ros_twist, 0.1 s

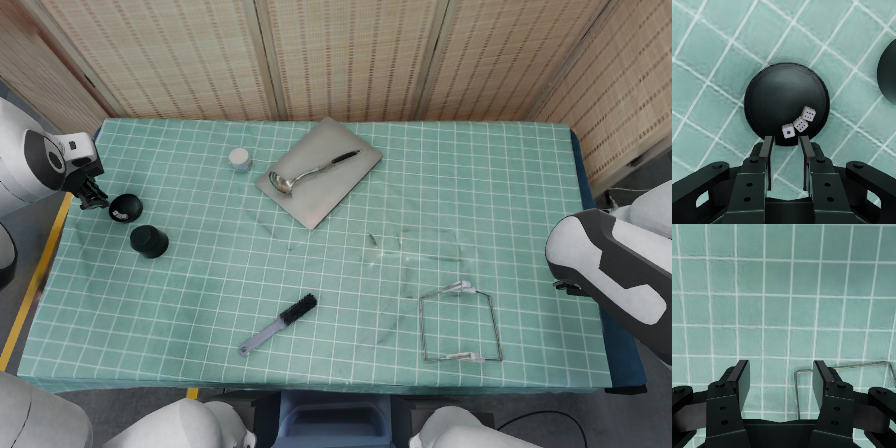R 326 -442 182, -1 0 -100, -100 6 1, 44. L 515 578 87, 0 1 -100, -88 -48 0, 18. Camera 139 -15 874, 37 2 -93, 2 -100 -1

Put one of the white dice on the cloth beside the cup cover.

right_twist: {linear: {x: 0.000, y: 0.000, z: 0.000}, angular: {x: 0.00, y: 0.00, z: 0.00}}
right_gripper: {position: 0.044}
left_twist: {linear: {x: 0.003, y: 0.000, z: -0.005}, angular: {x: -0.01, y: 0.02, z: 0.04}}
left_gripper: {position: 0.018}
